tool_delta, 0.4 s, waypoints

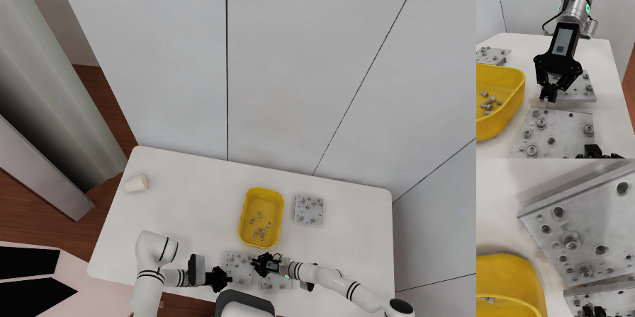R 93 1295 230, -67 69 26, -36 0 -93, 8. L -1 1306 170, 81 58 6, 7 0 -100, 0. Camera 1359, 2 89 46, 100 -2 0

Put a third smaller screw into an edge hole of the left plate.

R504500503500500500492 L496499500500499500500
